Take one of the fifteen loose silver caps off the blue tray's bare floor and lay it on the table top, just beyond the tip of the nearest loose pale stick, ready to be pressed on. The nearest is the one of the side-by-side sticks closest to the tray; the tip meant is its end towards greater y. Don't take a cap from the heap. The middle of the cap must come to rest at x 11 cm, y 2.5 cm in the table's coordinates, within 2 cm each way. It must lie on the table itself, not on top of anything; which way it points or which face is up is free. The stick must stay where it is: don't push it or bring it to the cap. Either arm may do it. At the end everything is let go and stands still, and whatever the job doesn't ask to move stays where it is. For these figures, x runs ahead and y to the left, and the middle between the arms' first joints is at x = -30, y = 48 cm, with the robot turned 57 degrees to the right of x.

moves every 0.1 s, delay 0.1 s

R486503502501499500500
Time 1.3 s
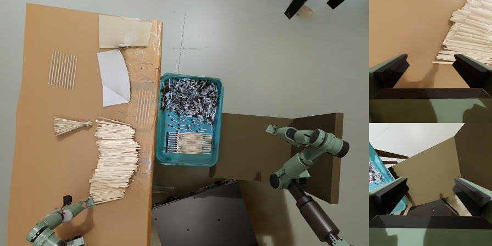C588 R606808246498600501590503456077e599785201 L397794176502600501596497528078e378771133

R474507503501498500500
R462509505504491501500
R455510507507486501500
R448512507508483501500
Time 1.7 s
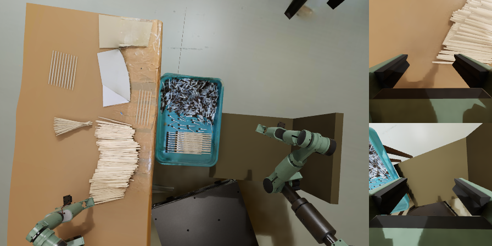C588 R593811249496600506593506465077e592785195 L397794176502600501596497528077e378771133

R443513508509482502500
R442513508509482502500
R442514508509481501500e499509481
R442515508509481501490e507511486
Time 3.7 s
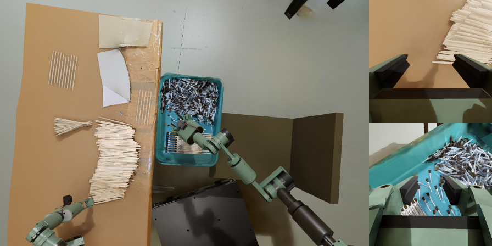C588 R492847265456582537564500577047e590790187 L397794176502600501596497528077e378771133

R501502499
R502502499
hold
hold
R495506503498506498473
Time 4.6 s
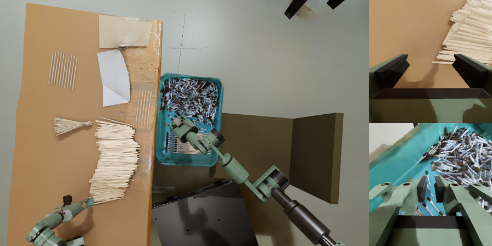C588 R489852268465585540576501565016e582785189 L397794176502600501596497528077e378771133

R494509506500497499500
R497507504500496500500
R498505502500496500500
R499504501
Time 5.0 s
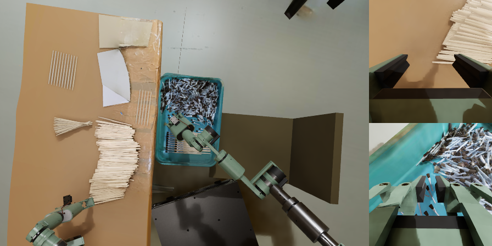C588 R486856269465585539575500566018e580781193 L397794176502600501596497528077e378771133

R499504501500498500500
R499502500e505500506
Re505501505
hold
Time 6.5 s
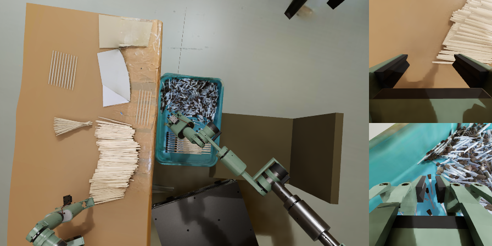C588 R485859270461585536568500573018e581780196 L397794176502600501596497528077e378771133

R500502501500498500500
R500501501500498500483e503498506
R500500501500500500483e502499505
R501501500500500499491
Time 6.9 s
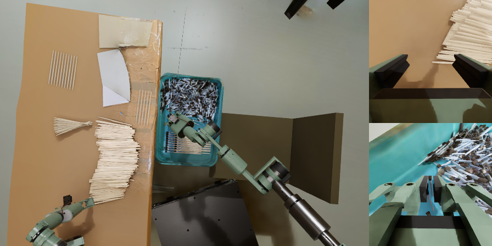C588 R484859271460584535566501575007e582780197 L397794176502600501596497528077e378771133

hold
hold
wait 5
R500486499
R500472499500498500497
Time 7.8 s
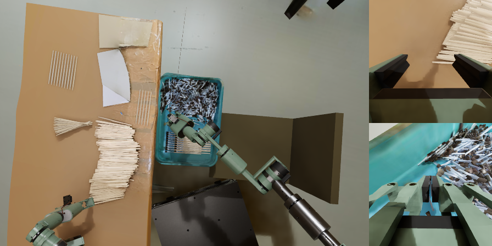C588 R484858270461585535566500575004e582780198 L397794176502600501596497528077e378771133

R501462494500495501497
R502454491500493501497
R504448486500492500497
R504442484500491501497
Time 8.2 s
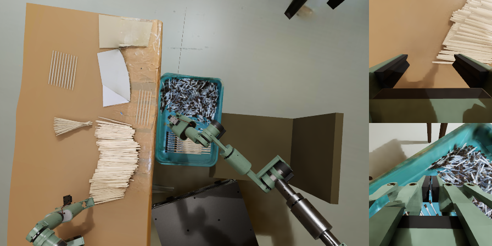C588 R485841267458585531560500580004e585781200 L397794176502600501596497528077e378771133

R504441483500490501497
R505440483501490500497
R503440483501490500497
R501440483500490501497
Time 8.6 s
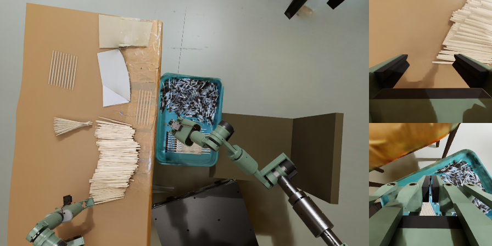C588 R488813258453585524545500589004e586777205 L397794176502600501596497528077e378771133

R492442482500490501497
R483445482500490500497
R467463486501492500497
R454482490501494501497e465475494
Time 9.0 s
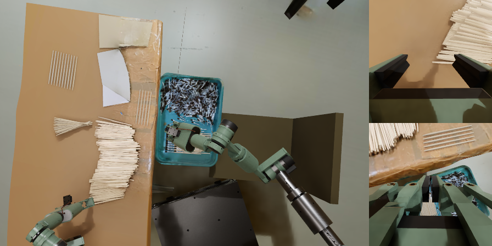C588 R483793252450585518534500594004e580768210 L397794176502600501596497528077e378771133

R456496493500497501497e468480489
R460504495
R469508497
R476509499
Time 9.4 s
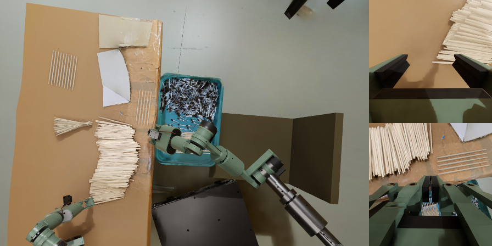C588 R466792249449585516530500595004e569760207 L397794176502600501596497528077e378771133

R483509500
R489507500
R495503500
hold
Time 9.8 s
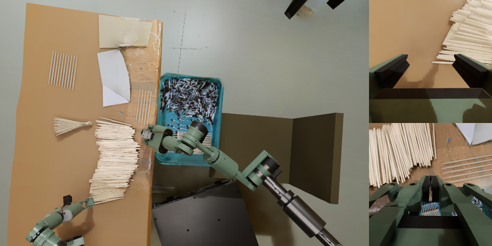C588 R460796249449585515530501595004e565758206 L397794176502600501596497528077e378771133

hold
hold
R499503501
R499508501
R499509500
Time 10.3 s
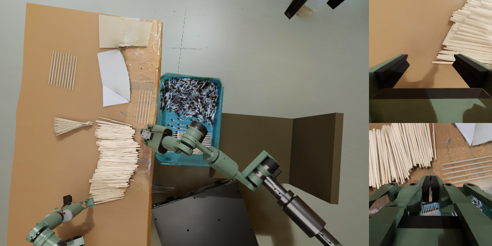C588 R459796249449584516530500595004e565758206 L397794176502600501596497528077e378771133

R499508499
R500505500
R500504500
R500503500500500500514
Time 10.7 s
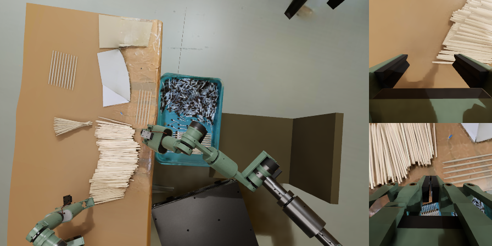C588 R459799249449584516530500595004e566759205 L397794176502600501596497528077e378771133

R500502500500500500510
R500501500500500500508
hold
hold
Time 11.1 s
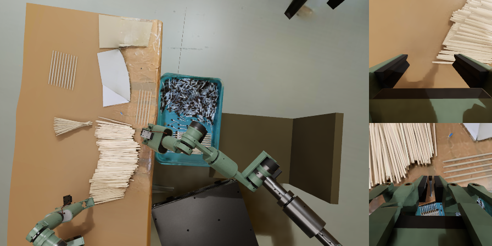C588 R459800249449584516530500595013e566759205 L397794176502600501596497528077e378771133

hold
R502492499
R505484498
R513480496500500500509
R519475494500500500509
R523478493500500500525
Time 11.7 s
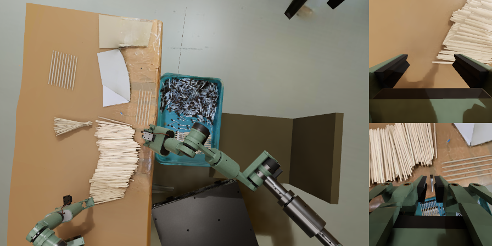C588 R463793248449584516529500596017e567759206 L397794176502600501596497528077e378771133

R527483493500500500521
R523488494500500500524
R518491495500500500513
R509495497500500500508
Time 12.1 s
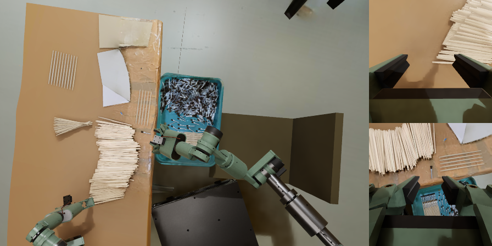C588 R472786245449584516529499596045e570762207 L397794176502600501596497528077e378771133

R502499500
hold
hold
hold
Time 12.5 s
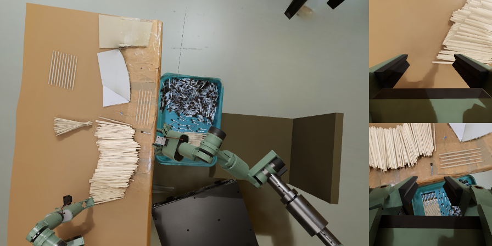C588 R474785244449585516529500596049e571763207 L397794176502600501596497528077e378771133

hold
hold
hold
hold
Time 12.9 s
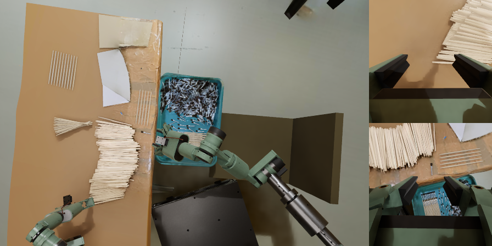C588 R474785244449585516529500596049e571763207 L397794176502600501596497528077e378771133

hold
hold
hold
hold
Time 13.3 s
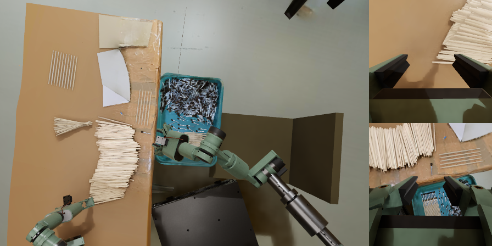C588 R474785244449585516529500596049e571763207 L397794176502600501596497528077e378771133

hold
hold
hold
hold
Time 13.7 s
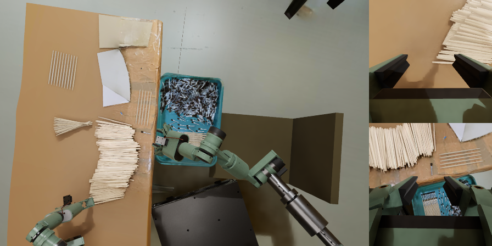C588 R474785244449585516529500596049e571763207 L397794176502600501596497528077e378771133

done
